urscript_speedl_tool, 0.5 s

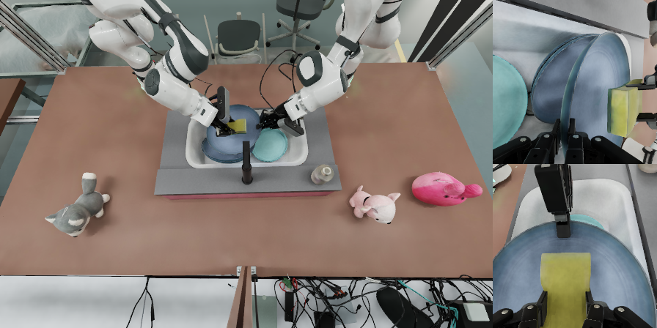R -67 687 412, 55 83 9, 5 7 -100, 43. L 44 715 429, -70 71 -3, -71 -70 1, 13. Camera 937, -2 94 34, 100 2 0

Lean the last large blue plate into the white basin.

speedl(in_tool([-0.020, 0.049, -0.108, 0.00, -0.06, 0.00]), a=5) # right
rq_move(242) # right
speedl(in_tool([0.032, 0.001, 0.020, -0.03, 0.08, 0.36]), a=5) # left
rq_move(255) # left
